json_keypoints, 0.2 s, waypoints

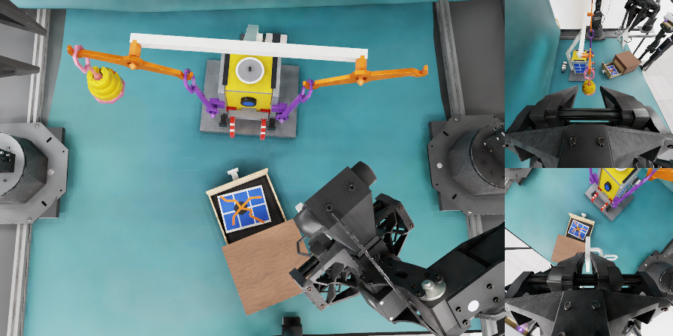R -130 -97 249, 36 32 -88, 62 -78 -3, 10. L 114 290 308, -6 -86 -51, -100 6 2, 49. Camera -150 0 778, 20 -1 -98, -2 -100 0
{"right": {"points": [-173.7, -135.5, 353.9, -139.5, -85.7, 249.2, -121.1, -108.9, 248.3]}, "left": {"points": [121.1, 393.0, 368.9, 79.5, 291.7, 308.9, 148.6, 287.7, 307.7]}}

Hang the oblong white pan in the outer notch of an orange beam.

{"right": {"points": [-173.9, -164.8, 348.9, -126.2, -117.5, 249.0, -112.0, -131.3, 251.2]}, "left": {"points": [121.0, 393.0, 368.7, 79.1, 291.7, 308.7, 148.7, 287.6, 307.4]}}
